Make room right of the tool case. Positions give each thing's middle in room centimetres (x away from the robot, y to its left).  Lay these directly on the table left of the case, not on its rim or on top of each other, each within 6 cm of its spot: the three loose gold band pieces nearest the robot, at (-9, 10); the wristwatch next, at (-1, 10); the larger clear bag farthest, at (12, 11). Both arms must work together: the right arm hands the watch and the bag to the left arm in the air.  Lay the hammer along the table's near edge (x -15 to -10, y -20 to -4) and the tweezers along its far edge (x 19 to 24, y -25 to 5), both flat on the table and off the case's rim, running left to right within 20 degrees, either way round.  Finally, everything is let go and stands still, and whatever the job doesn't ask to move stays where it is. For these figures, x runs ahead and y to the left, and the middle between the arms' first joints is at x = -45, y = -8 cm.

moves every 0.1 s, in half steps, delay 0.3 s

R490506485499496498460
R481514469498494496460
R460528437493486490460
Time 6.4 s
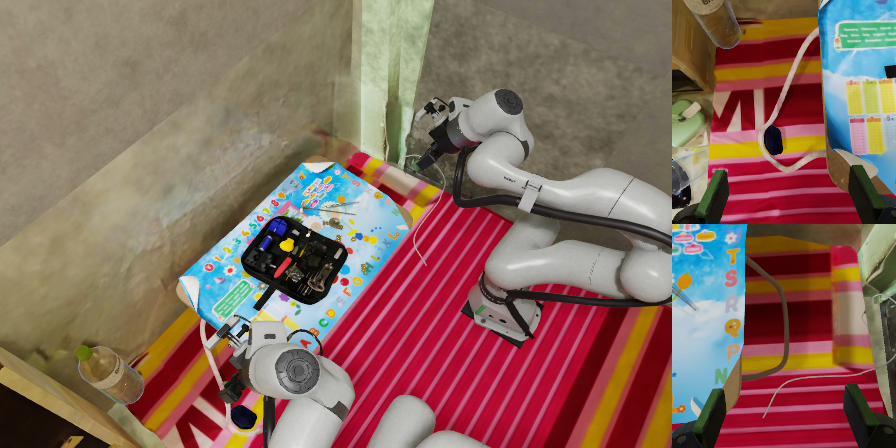C557 R560770481460587529561501579090e670730377 L447769335458586528560503580091e579729259

R444540409488480486467
R427550384486470480478
R417556372483466475488
R414558366482460469500
R412558367483458466500
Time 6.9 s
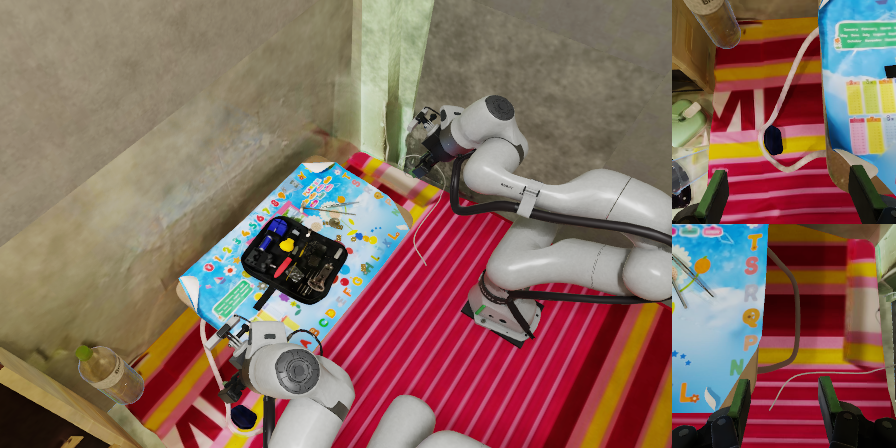C557 R554774471463590523553500585046e670728381 L447769335458586528560503580091e579729259

R411554370484458463500
R408550371485456461500
R405550371487456460500
R403552370489456459500
R400554369490460462500
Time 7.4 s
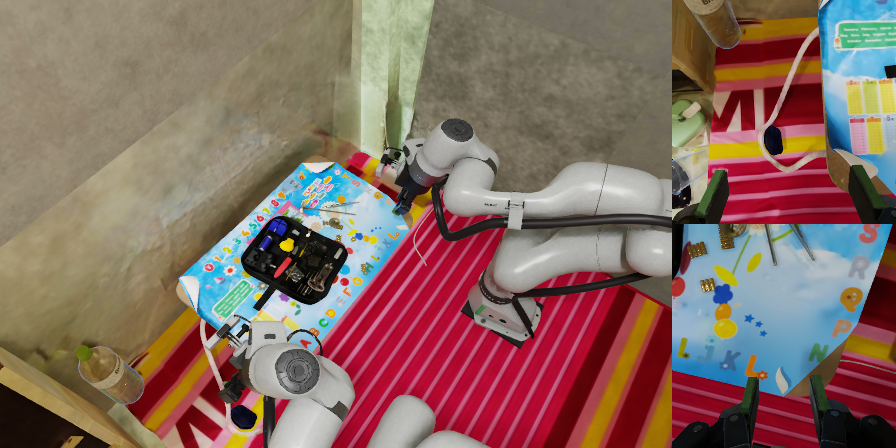C557 R540786445477597508529499596044e665719393 L447769335458586528560503580091e579729259

R399554367491464464500
R410546386494476474500
R423536402494488483500
R448520439496496491500
R467506465
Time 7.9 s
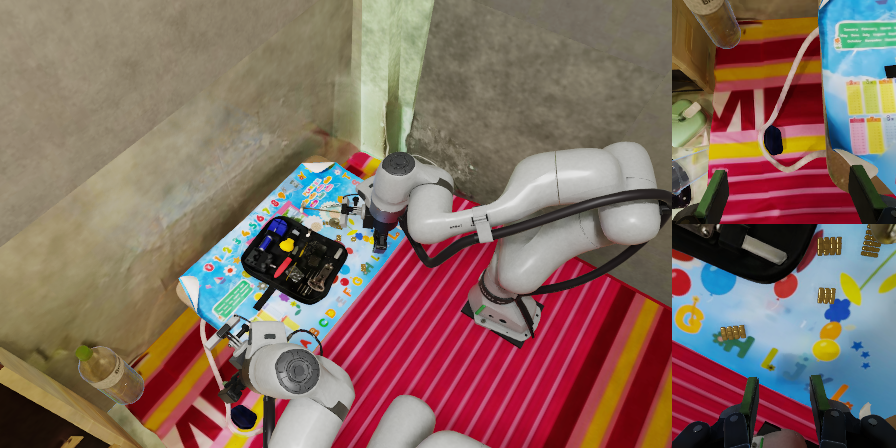C557 R524797421496600502504498600044e646707404 L447769335458586528560503580091e579729259

R479496484
R487492491
R489490492
R491492491
R492494493
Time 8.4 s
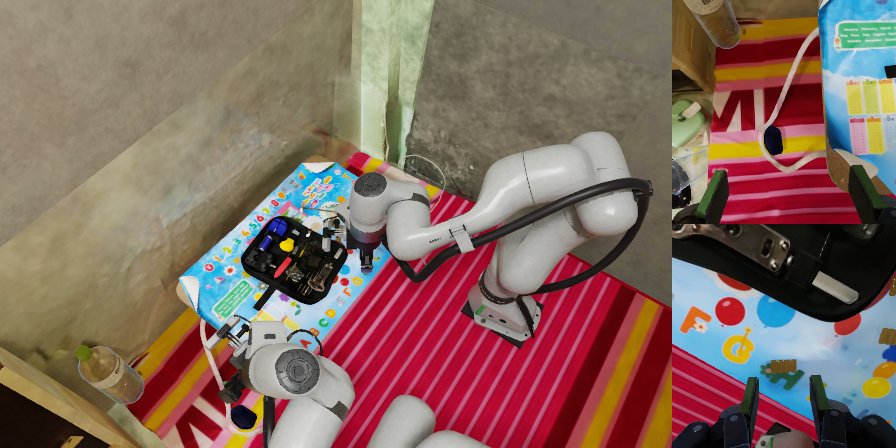C557 R519800415501600501501499600044e635703406 L447769335458586528560503580091e579729259

R495498494
R498500496
hold
hold
hold
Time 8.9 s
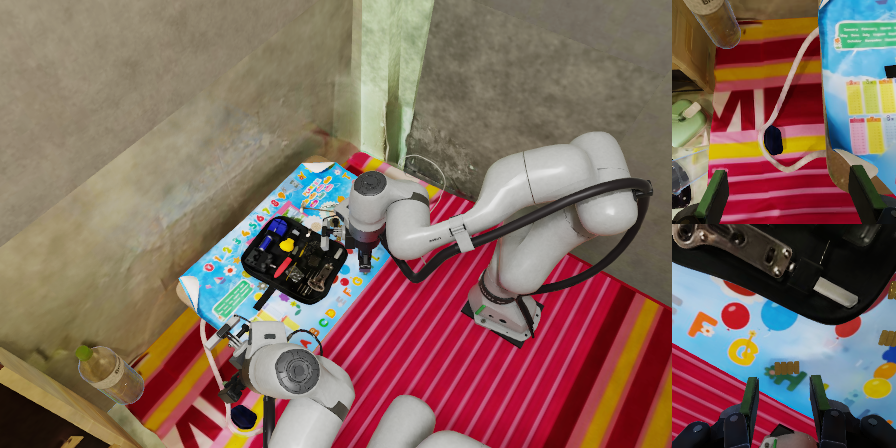C557 R518799414500600500502500600044e634703406 L447769335458586528560503580091e579729259

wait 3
R503504501
R505510502
R506514504
R508520503
R511524504
R512526505
R512526505
R512526505499502503500
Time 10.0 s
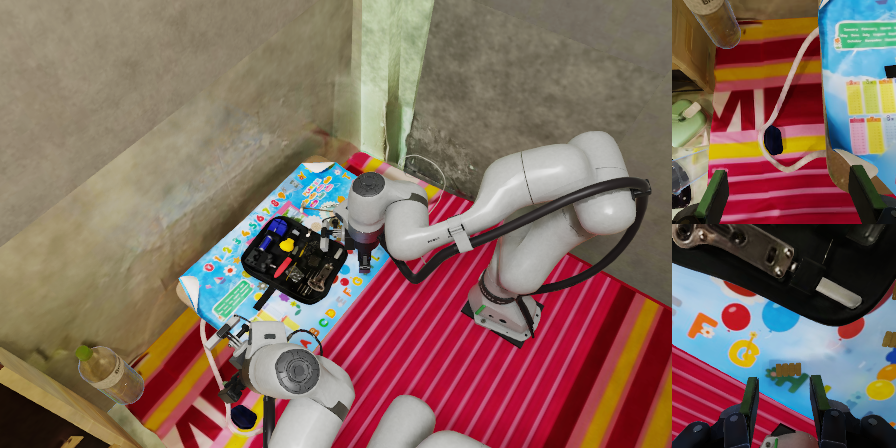C557 R518800414501600500502500600044e634703407 L447769335458586528560503580091e579729259

R510526506
R510526506
R508526507
R508526507
R507528505
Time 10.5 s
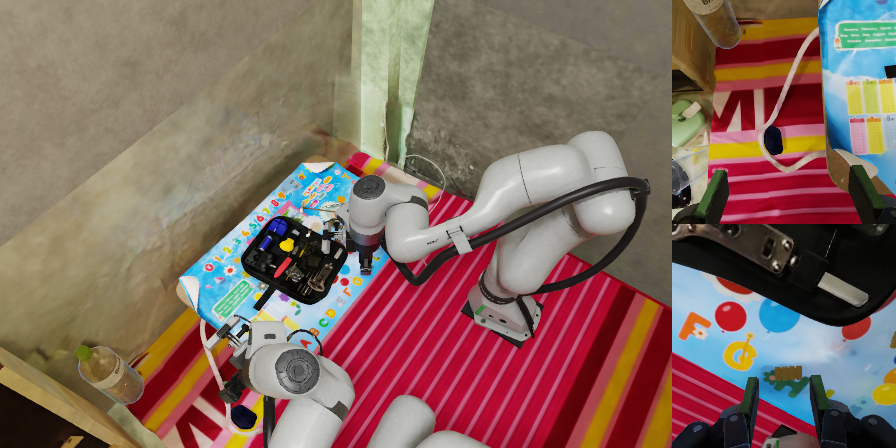C557 R519804414501600499503501600044e633703407 L447769335458586528560503580091e579729259

R505528506
R504526505
R504524505
R506522504
R506520504
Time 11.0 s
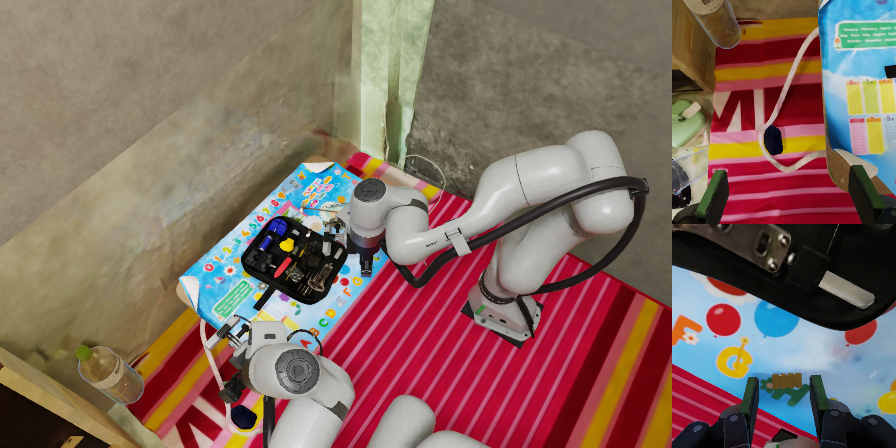C557 R519807414501600499503501600044e633703407 L447769335458586528560503580091e579729259

R506524504
R500500500500500500500
hold
hold
hold
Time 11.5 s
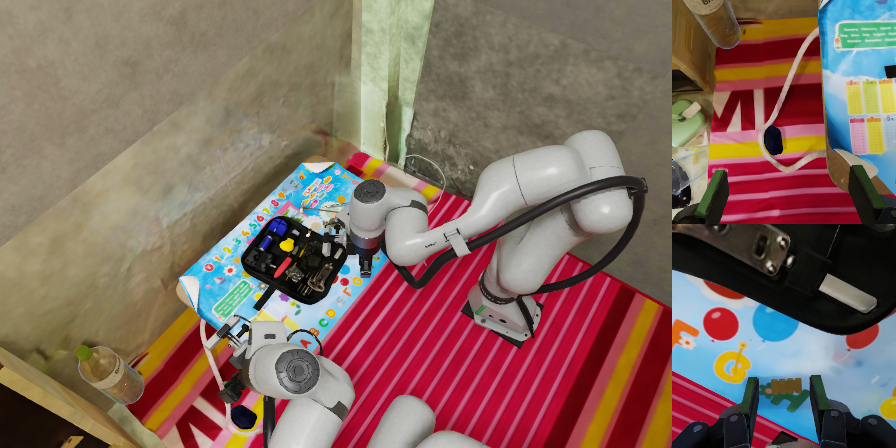C557 R519808414501600499503501600044e632703407 L447769335458586528560503580091e579729259

R500500500500500500460
R500502500500500500460
R500502500500500500460
R503504501500500500469
R503506501500500500477
R503506501500500500477
R503486501500500500477
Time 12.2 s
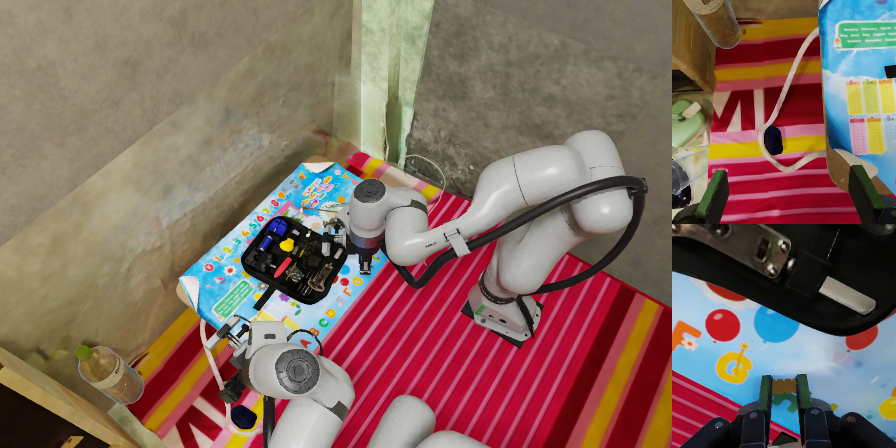C557 R519807414500600499503501600022e632703407 L447769335458586528560503580091e579729259

R503468501
R492432488
R480398478
R445398442500502500490
R416414410501504502490
R391448382502506499490
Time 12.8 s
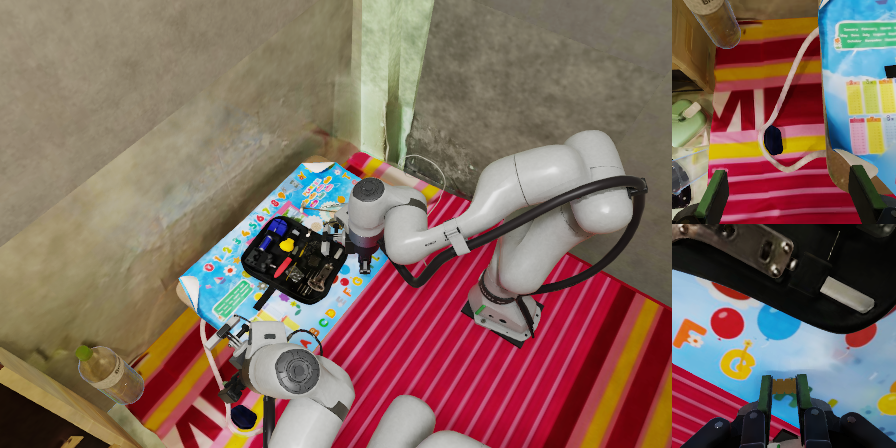C557 R518803413501600499503501600022e631703407 L447769335458586528560503580091e579729259

R376476369501506497490
R365494370500506496490
R358500378502506495490
R352502381502506495490
R351500382503506496490
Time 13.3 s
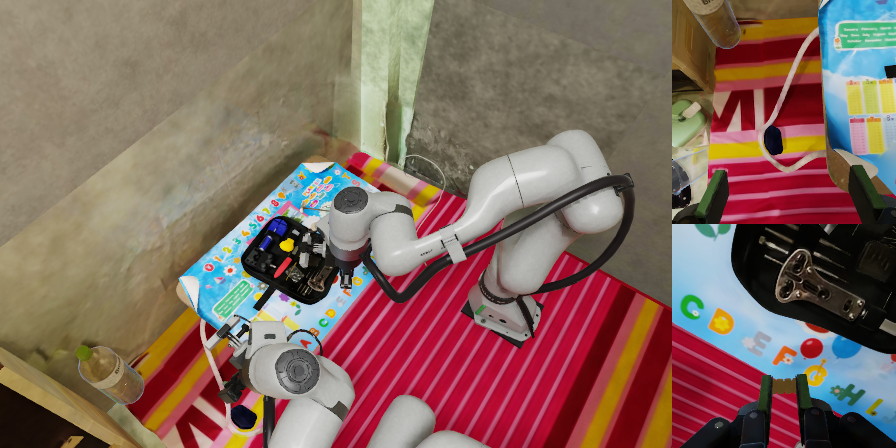C557 R503792394498600499506501600022e622703407 L447769335458586528560503580091e579729259

R364520395503506496490
R378538411503504496490
R413556445
R442562473
R464552495
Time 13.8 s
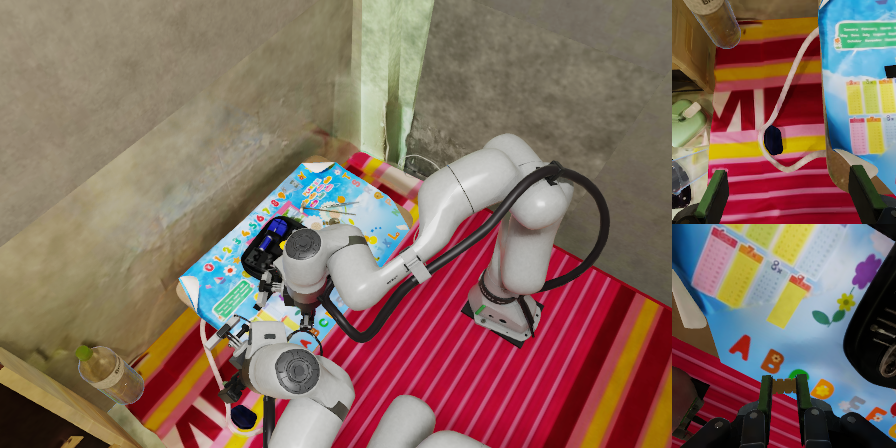C557 R479795368499600499509502600022e593707411 L447769335458586528560503580091e579729259

R476536505
R480520510505500506490
R485510510505500506490
R487506511505500506490
R487508511505500506490
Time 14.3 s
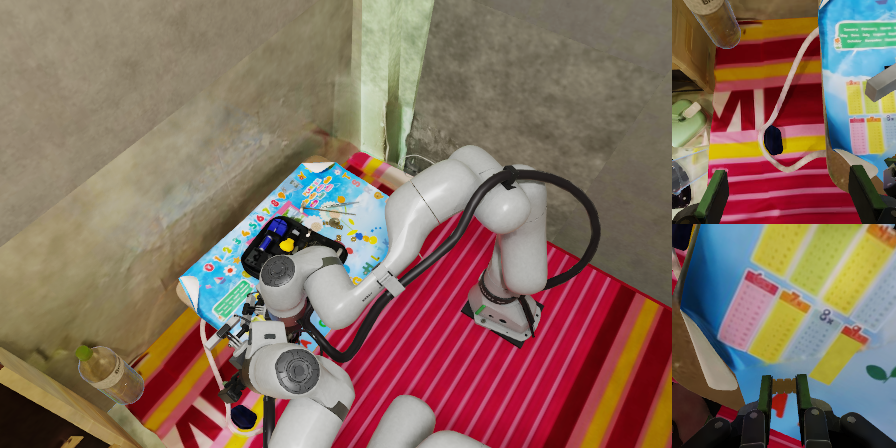C557 R473807364503600498510502599022e579714411 L447769335458586528560503580091e579729259

R487508511505500506490
R490508512505500506490
R490508512505500506490
R490508512505500506490
R493508512504498505490
R495508512504498505490
R496508511
R498508510
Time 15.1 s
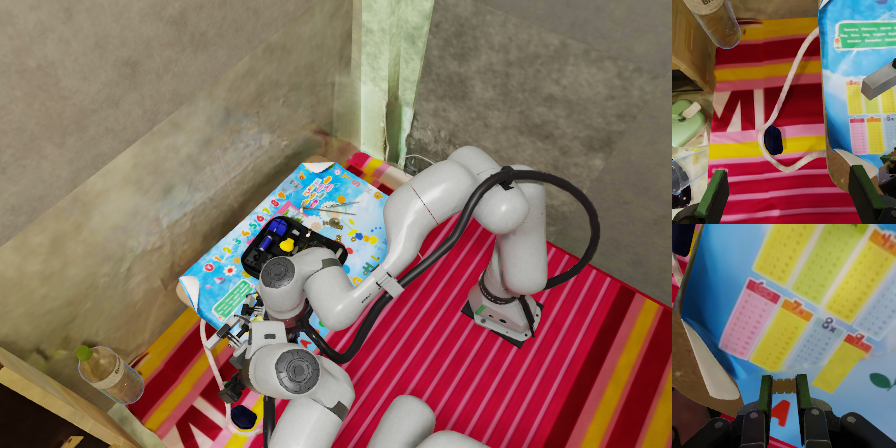C557 R472807364502600498511502599022e579714411 L447769335458586528560503580091e579729259

R502508508
R503508510
R503508510
R503502510
R503498510
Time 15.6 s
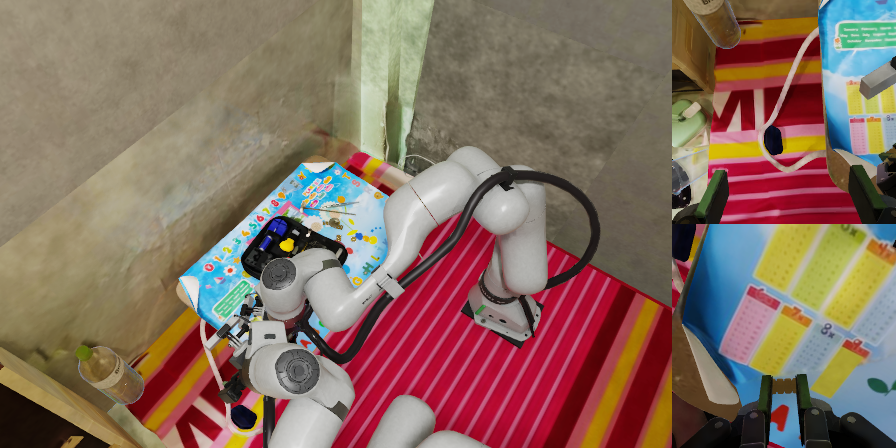C557 R471808364500600499510501599022e579714411 L447769335458586528560503580091e579729259

R503498510502500499514
R503496510502500499513
R503478510502500499513
R504460507502500499506
R511426519
R519390531
R547388573
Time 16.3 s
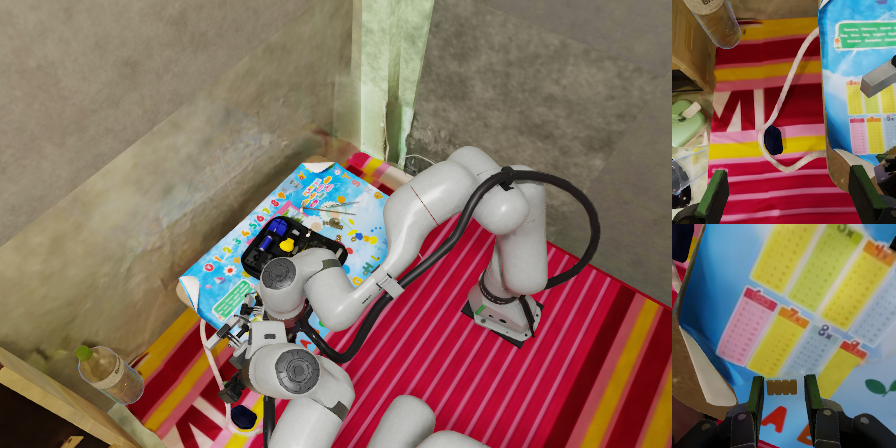C557 R471808365500600499510501599036e580713411 L447769335458586528560503580091e579729259

R573398609499500498500
R597428642498500496500
R613456658498502496500
R626474661
R628482656499502498500
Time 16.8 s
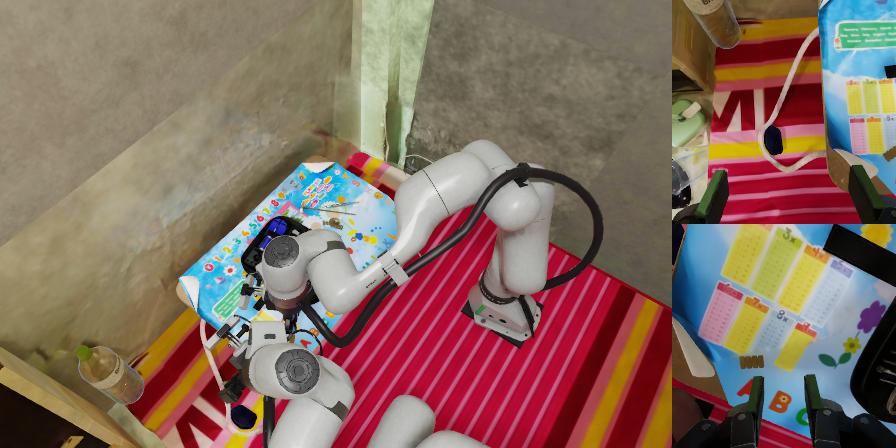C557 R474795377499600500513500599036e589709412 L447769335458586528560503580091e579729259

R625484650
R621484646497500504500
R617484643497500504500
R614484640495500504500
R606492635495498504500
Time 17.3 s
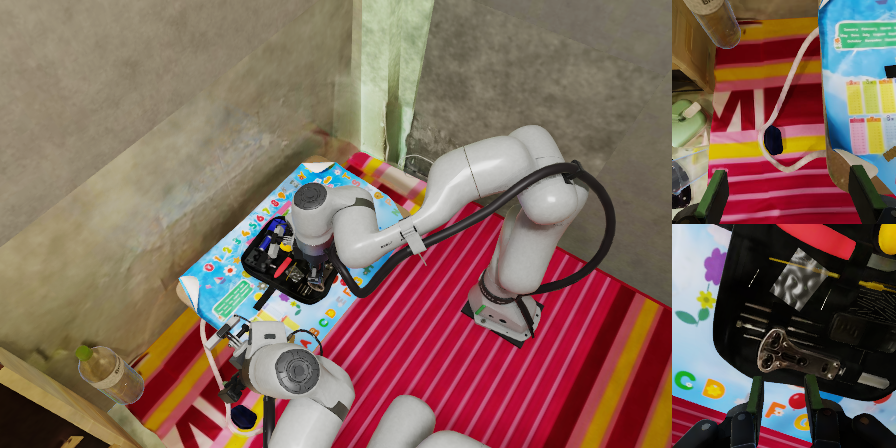C557 R490794406502600501517498599036e606703413 L447769335458586528560503580091e579729259

R600498627496498506500
R575518584496496506500
R552534546496494506500
R529526510495494504500
R514512493497494504500
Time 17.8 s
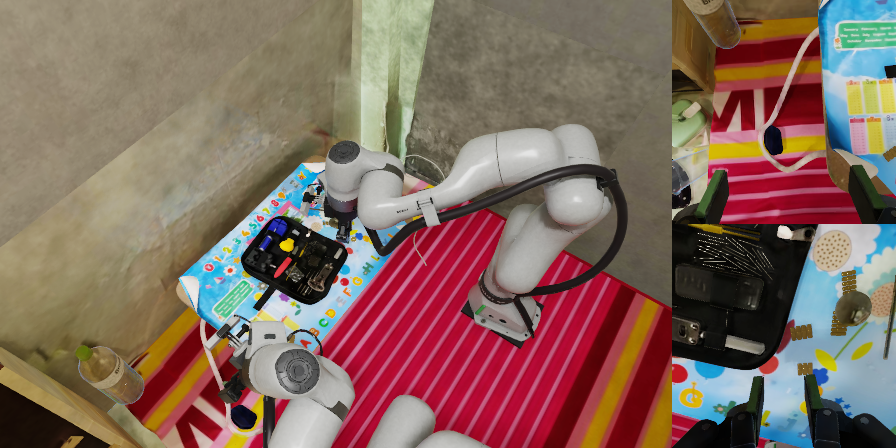C557 R508795435502600502520498598036e621702411 L447769335458586528560503580091e579729259

R506494490497494504500
R504484489495494504500
R502482490495494504500
R504482489495494504500
R503484492497494504500
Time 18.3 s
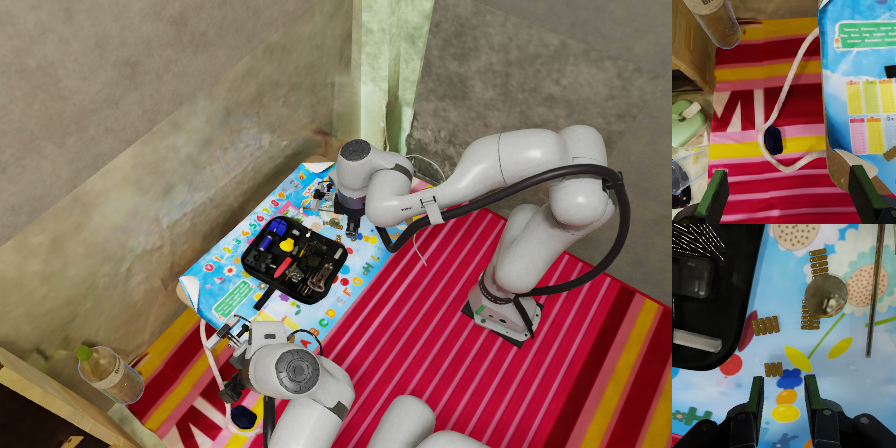C557 R513801440502600501521498598036e624702411 L447769335458586528560503580091e579729259

R505490496
R505496497
R505500497
R504502498
hold
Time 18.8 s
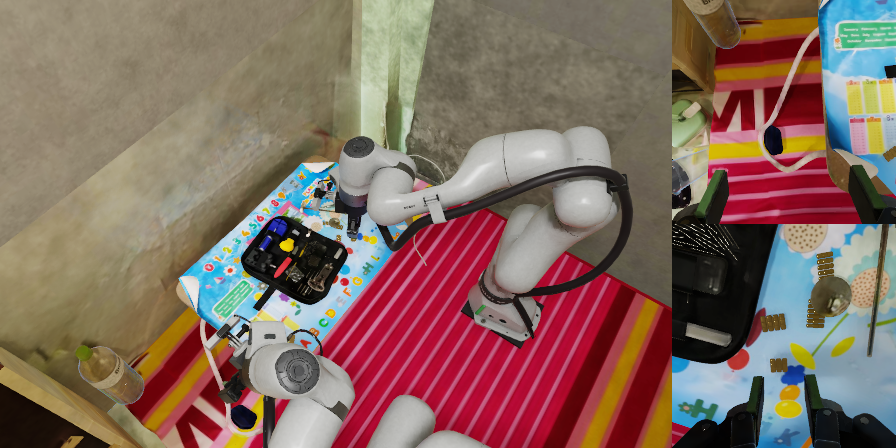C557 R513798439499600500518500598036e626702410 L447769335458586528560503580091e579729259

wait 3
R498516496
R496532493
R496546491
R490554494
R487550497
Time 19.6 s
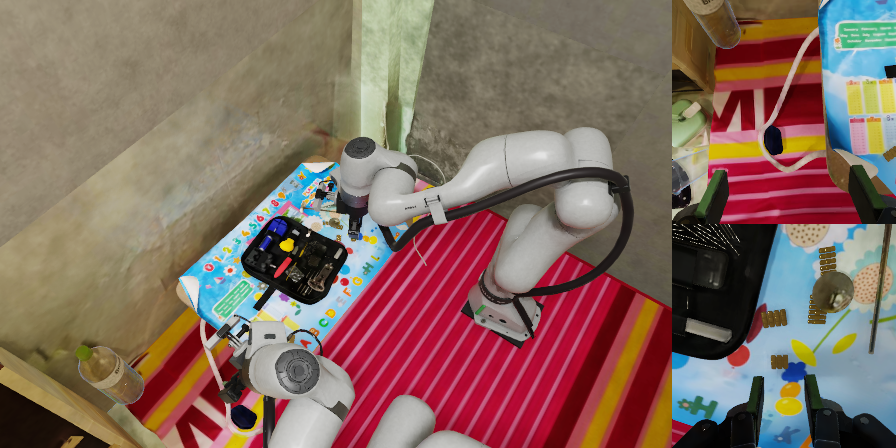C557 R514799439500600500517500599036e626702409 L447769335458586528560503580091e579729259

R485542501
R485532501
R485524501
R485516501
R485512501
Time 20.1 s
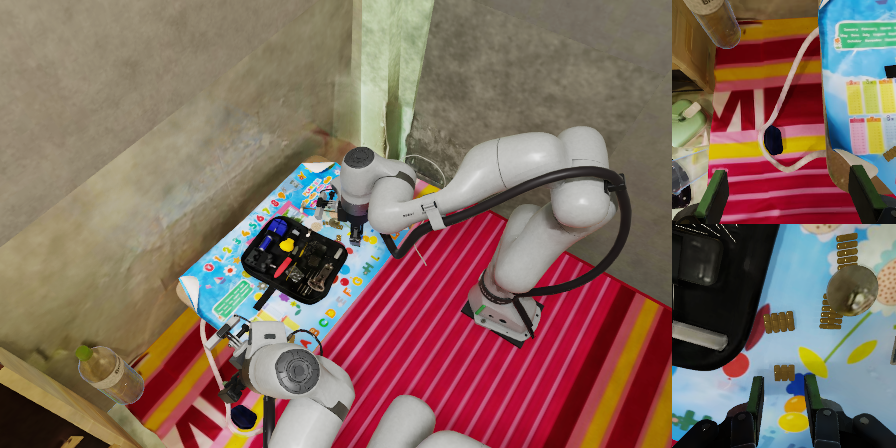C557 R515807438502600499517500599036e624702410 L447769335458586528560503580091e579729259

R485510501
R487510500
R487510500
R487510500
R489510501
R489510501
R491510500
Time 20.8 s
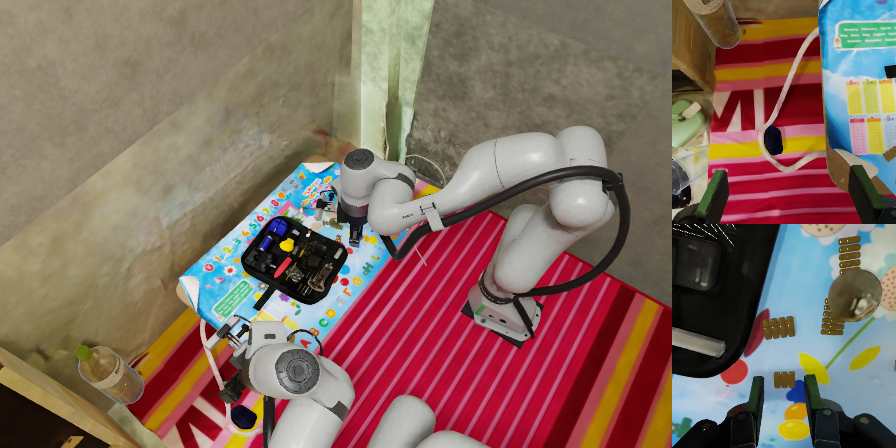C557 R514807438501600500516500599036e624702410 L447769335458586528560503580091e579729259

R491510500
R495510498
R495510498
R495510498500504500464
R495512498500504500464
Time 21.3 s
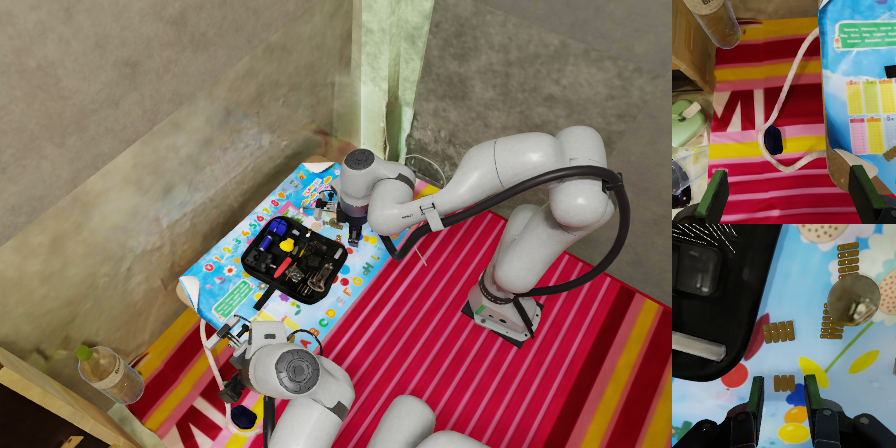C557 R513807438500600500516500599036e623702410 L447769335458586528560503580091e579729259

R496512497499502498467
R500514496499502498478
R500516496499502498485
R500516496499502498485
R500498496499502498485
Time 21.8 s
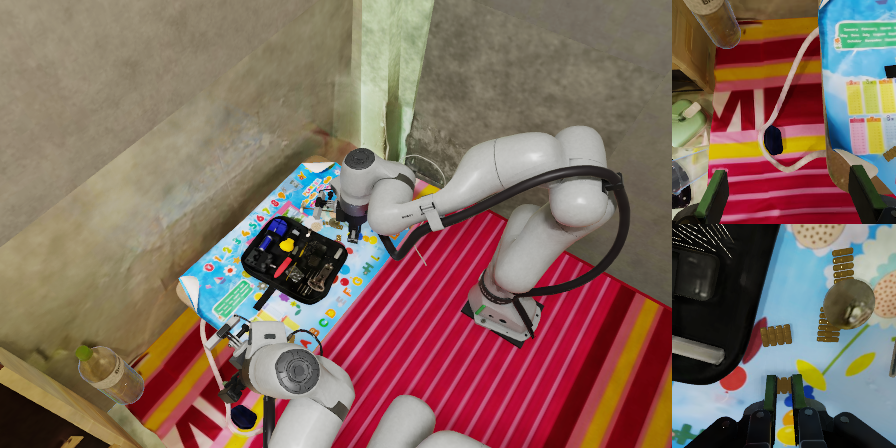C557 R513807438499600500517500599015e624702410 L447769335458586528560503580091e579729259

R500478496
R496442482
R489404470499506498490
R473394426499518498490
R458400387499530498490
R450430357501542497490
R446456344500548496490
R442476346499554494490
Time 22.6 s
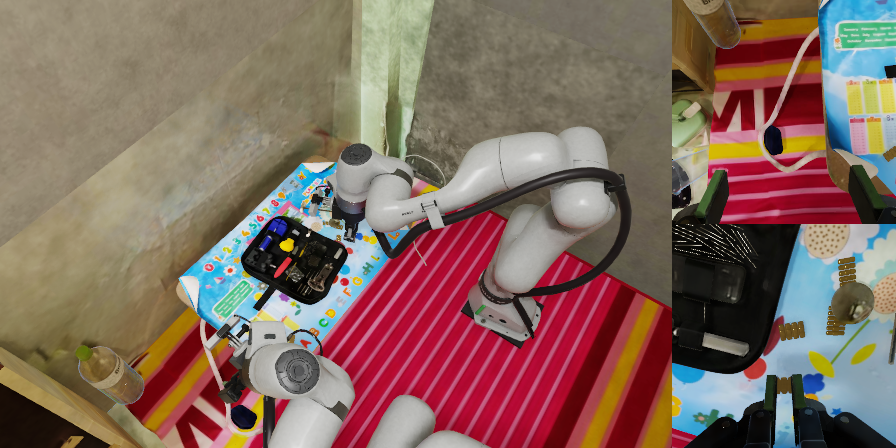C557 R509797431498600500524501597015e623702409 L447769335458586528560503580091e579729259

R438486350497556495490
R434488352496558493490
R430486354497558495490
R429486355499554494490
R427488355501552493490
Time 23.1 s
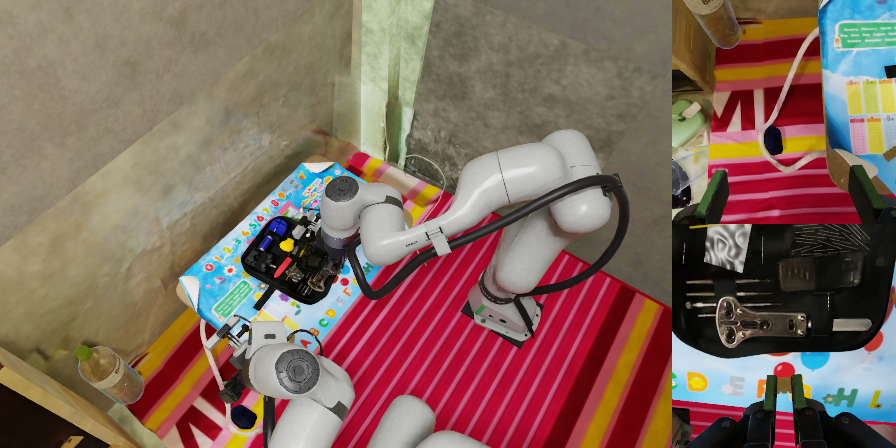C557 R500793404497600501550501587015e619702407 L447769335458586528560503580091e579729259

R432510371501540493490
R435532387502532495490
R452550430502520495490
R464560462503512496490
R474552488504506498490
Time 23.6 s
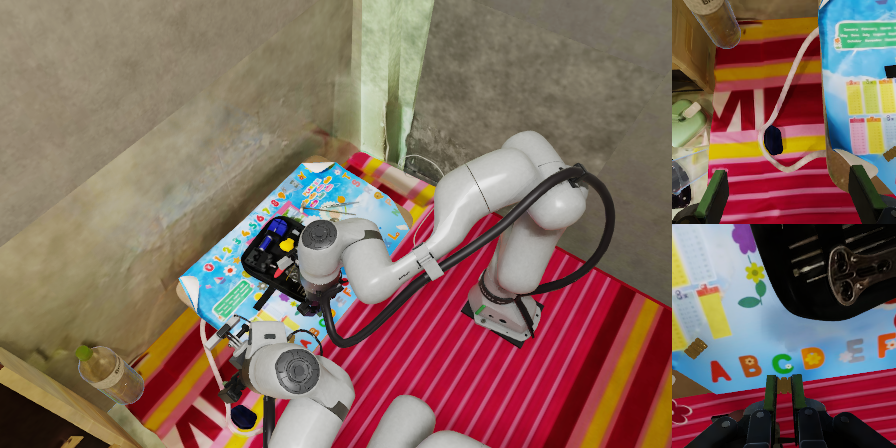C557 R488796373498600499575502566015e602704410 L447769335458586528560503580091e579729259

R480538501504504500490
R487522504
R491514504505502502490
R494506505505502502490
R496508506507502501490
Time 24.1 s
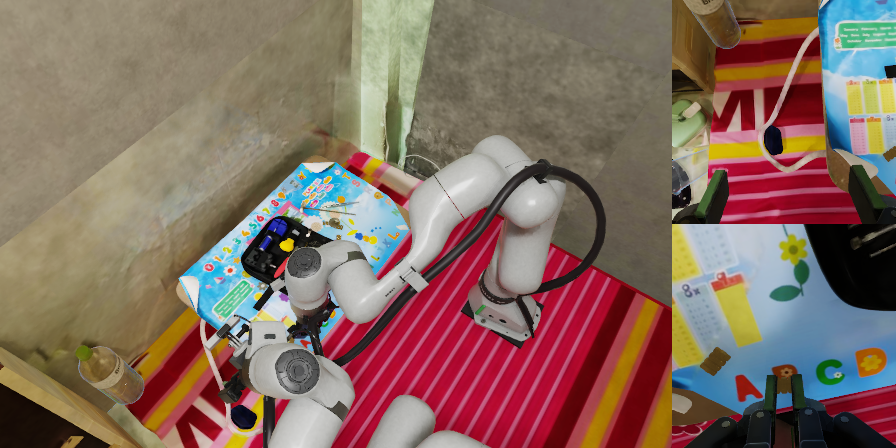C557 R484807368501600497578501563015e592707412 L447769335458586528560503580091e579729259

R496508506507502501490
R496508506505502502490
R496508506
R496508506
R496508506
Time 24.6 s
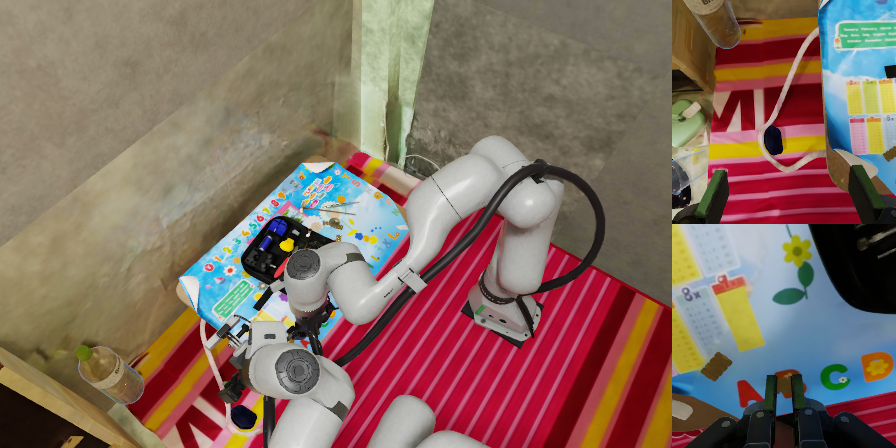C557 R484807368500600498578501562015e591708412 L447769335458586528560503580091e579729259

R497508508
R497508508
R497508508
R497508508
R497508508
R497508508
R497502508
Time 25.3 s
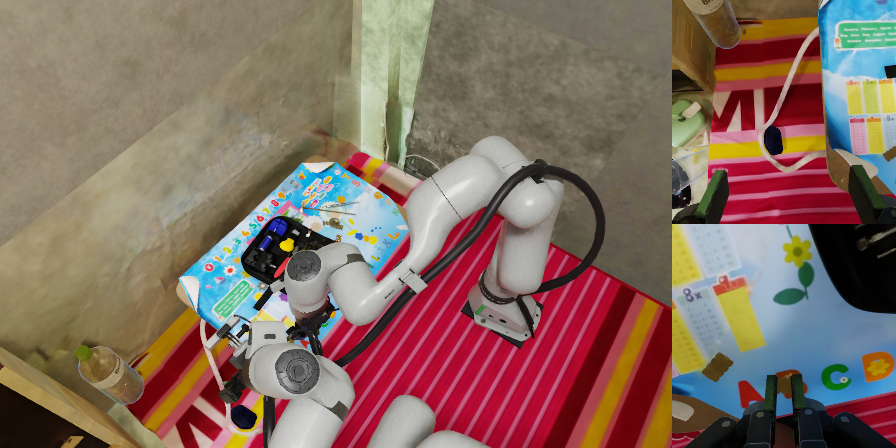C557 R484807367500600498579501562015e591708412 L447769335458586528560503580091e579729259

R497498508
R497498508504500500514
R497496508504500500513
R497476508504500500513
R499454507502500499505
R505418529502502499500
R512384552504506498500
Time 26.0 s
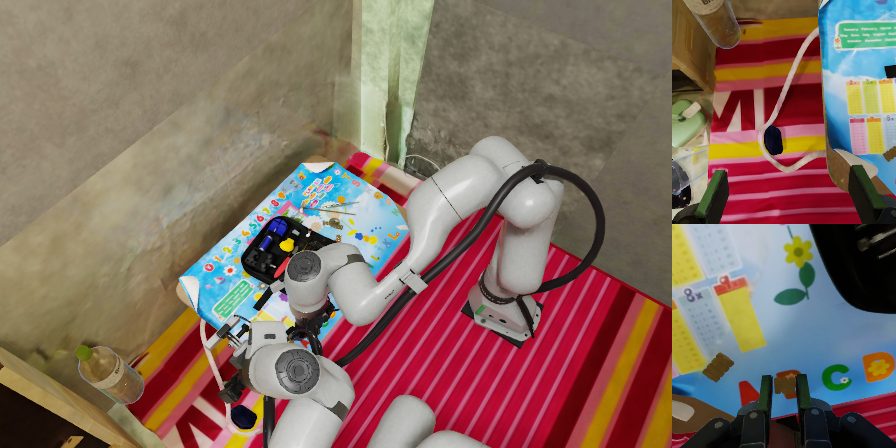C557 R484808367500600499578501562028e591708412 L447769335458586528560503580091e579729259

R532390600504520498508
R546406640501532497508
R559438665501542497506
R569464676501550497500
R576478672501554497500
